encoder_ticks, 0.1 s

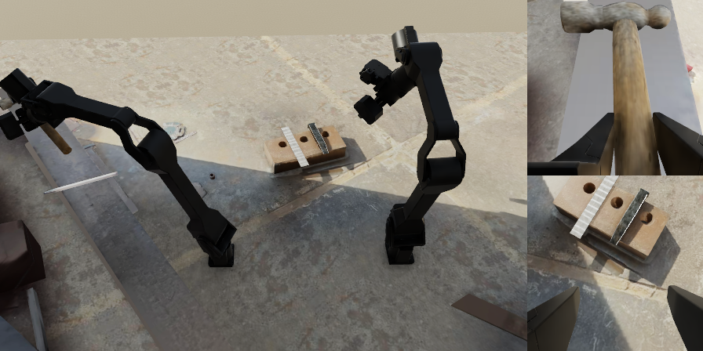R joints 4 77 90 -82 -21 -40, 262 -151 275, 32 38 -87, 74 -67 -2, 57. L joints 65 116 114 -39 20 17, 285 709 248, 60 50 -63, 64 -77 0, 20. Camera -685 114 1097, 66 0 -75, -1 -100 -1
2088,2920,3073,1117,1811,1596,57,2789,3370,3342,1601,2272,2239,20

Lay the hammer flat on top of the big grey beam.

2088,2920,3073,1117,1811,1596,56,2789,3366,3316,1618,2272,2238,0
